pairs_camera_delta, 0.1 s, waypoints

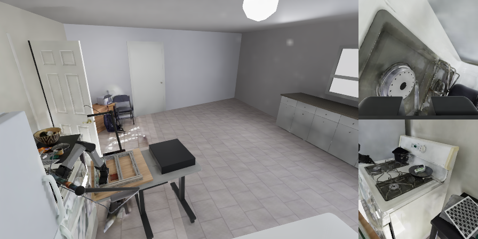R -958 563 1207, -51 82 -25, -45 -50 -74, 5. Camera 1047, 0 -93 -38

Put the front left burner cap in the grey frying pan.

position x=+0 y=-14 z=-6 rotation rx=+0.4 ry=-0.4 rz=-0.2 grip=-5
